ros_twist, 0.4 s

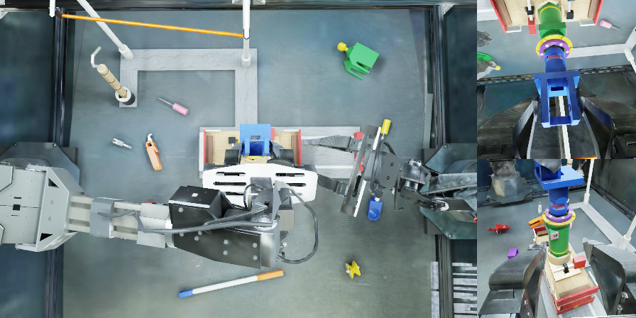R 58 -100 197, 28 94 -22, 96 -28 3, 38. L 66 -13 266, 51 3 -86, 0 100 3, 36. Camera -3 4 857, 8 2 -100, 1 -100 -2

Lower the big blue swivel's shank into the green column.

right_twist: {linear: {x: 0.000, y: 0.000, z: 0.000}, angular: {x: 0.00, y: 0.00, z: 0.00}}
right_gripper: {position: 0.038}
left_twist: {linear: {x: 0.001, y: 0.002, z: -0.025}, angular: {x: 0.00, y: 0.00, z: 0.00}}
left_gripper: {position: 0.000}
